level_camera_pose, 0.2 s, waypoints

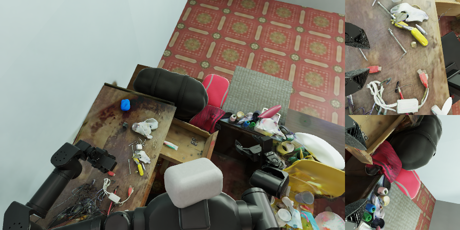R 377 1078 367, -24 59 77, 95 -1 30, 92. L -337 1112 220, 18 98 -10, -49 0 -87, 38. Camera 1198, -1 91 42, 100 1 0
R594770342476559577595499530092 L416778305518598490451500413038

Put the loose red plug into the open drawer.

L408781301518598490453500412038
